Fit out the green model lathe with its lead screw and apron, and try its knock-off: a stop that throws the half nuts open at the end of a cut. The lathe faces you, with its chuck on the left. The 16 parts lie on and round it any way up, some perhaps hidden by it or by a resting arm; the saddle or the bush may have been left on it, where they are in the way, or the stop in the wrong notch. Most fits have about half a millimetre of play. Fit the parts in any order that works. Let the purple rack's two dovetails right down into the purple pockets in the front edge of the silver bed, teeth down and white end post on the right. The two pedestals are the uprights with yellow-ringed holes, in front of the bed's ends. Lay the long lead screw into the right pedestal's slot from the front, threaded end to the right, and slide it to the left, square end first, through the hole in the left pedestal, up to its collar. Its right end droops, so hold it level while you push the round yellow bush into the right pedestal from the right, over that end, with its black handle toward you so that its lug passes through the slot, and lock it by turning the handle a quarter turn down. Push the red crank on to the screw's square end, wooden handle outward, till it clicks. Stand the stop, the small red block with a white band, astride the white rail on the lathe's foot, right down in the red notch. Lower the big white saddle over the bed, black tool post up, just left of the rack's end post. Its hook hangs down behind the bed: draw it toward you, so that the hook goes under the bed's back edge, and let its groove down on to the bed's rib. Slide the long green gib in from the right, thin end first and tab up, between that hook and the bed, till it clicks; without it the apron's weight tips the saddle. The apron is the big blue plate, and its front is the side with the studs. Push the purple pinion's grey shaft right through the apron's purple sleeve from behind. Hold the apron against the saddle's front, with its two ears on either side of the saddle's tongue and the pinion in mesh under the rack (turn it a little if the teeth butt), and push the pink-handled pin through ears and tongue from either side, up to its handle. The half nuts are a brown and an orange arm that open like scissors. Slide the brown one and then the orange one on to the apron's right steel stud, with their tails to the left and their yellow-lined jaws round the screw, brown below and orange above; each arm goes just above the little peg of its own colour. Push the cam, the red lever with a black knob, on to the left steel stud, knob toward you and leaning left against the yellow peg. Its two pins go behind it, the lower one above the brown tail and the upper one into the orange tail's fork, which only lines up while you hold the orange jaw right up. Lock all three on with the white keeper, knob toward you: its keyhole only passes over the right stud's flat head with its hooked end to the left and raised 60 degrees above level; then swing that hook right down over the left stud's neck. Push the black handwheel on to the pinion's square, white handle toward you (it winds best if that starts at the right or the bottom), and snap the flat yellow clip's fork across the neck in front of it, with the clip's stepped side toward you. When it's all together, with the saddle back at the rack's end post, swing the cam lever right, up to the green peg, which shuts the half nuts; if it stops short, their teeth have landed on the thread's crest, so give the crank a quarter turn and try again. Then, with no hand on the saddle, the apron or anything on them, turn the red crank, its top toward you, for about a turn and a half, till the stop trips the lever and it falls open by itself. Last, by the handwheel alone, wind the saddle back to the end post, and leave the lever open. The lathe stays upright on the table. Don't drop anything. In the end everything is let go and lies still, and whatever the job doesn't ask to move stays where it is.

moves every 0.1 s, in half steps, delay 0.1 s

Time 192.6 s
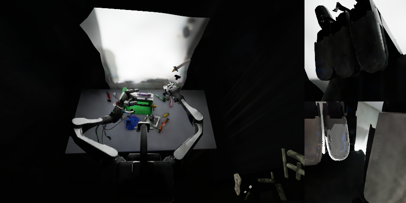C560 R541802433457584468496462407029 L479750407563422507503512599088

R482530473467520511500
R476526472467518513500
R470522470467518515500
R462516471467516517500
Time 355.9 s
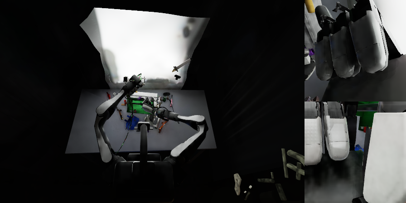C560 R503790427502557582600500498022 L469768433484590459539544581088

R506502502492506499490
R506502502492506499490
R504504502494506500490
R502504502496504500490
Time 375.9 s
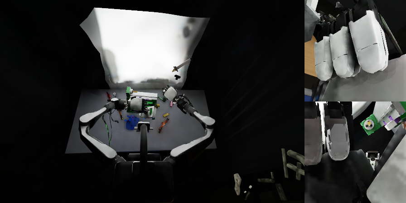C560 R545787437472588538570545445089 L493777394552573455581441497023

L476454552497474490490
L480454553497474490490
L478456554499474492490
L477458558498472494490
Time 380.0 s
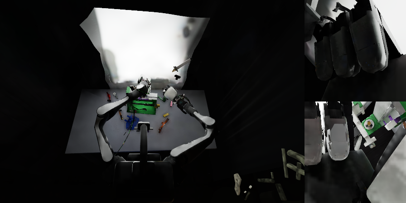C560 R545787437472588537570545445089 L491771439535594498509499600023

hold
L502518498506498504490
L504534496513498509490
L507534490507500509490
L507536489
L502530496
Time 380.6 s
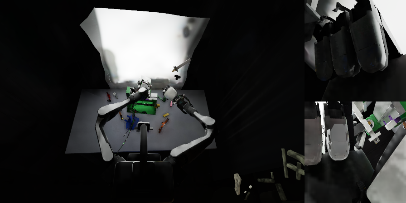C560 R545787437472588537570545445089 L491776439531595504508494600023

L498526502
L498520500
L498516500
L498516500
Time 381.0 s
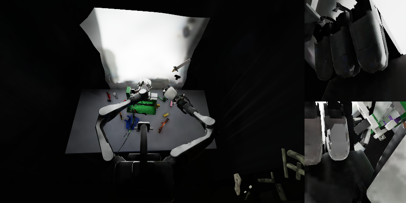C560 R545787437472588537570545445089 L491779439531595504508493599023

L498518498
L498520498
L498520500
L498516500
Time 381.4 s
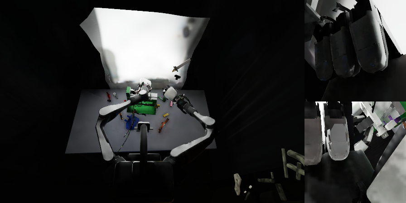C560 R545787437472588537570545445089 L491782439531595504508493599023

L498510498
L498504498
hold
hold
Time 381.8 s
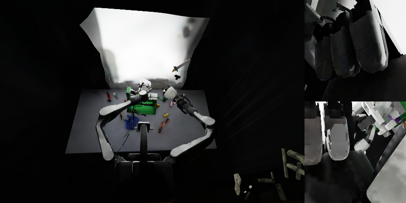C560 R545787437472588537570545445089 L491783439531595504508493599023

L490502497
L482502495496500498490
L483506493492500497490
L485510493488500499490
L491510489490500499490
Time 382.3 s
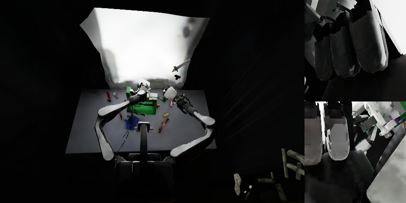C560 R545787437472588537570545445089 L489785437532595499509498600023

L493510485494498500490
L493504481
L494502479502500500490
L495502484
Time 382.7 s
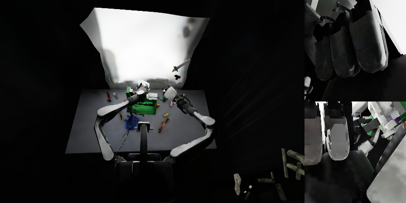C560 R545787437472588537570545445089 L488785435533595498508499600023

L497506486506500502490
L497508488508500501490
L499512492506502500490
L500516498504502500490
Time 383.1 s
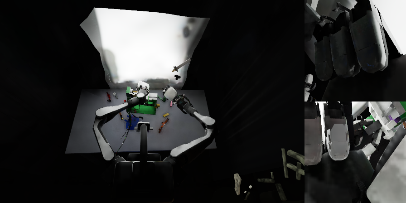C560 R545787437472588537570545445089 L488786433532595503508494599023

L500512500
L500508500
L500504500
L500504500
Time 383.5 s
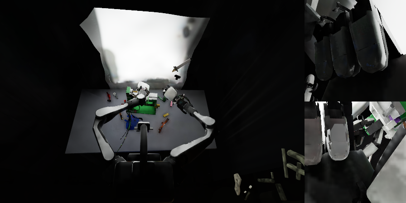C560 R545787437472588537570546445089 L488787433533594503509493599022

L500504500
L498504500
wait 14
L504500500
L508496499500498500490
L512496499
L514496499
L510496499
L508496499
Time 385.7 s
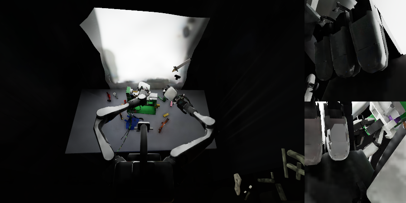C560 R545787437472588537570546445089 L489787433532595504508493599022

L508496499
L508496499
L508496499
L508496499
L508496499
L508498499
L506500498
L506500498
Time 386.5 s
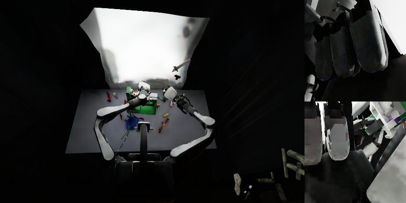C560 R545787437472588537570546445089 L489787433531595504507493600022

L504500498
L504500498
L504500498
L504500498
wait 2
L502500500500500500517
L502500500500500500517
L502500500500500500513
L494500500500500504508
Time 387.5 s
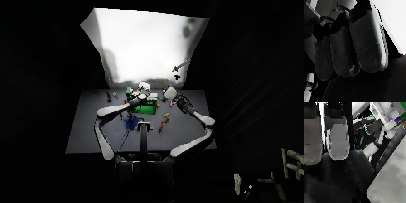C560 R545787437472588537570546445089 L492787433534594503509493599027

L486500501500498504506
L486500503500496502505
L490500501500496500505
L494498502
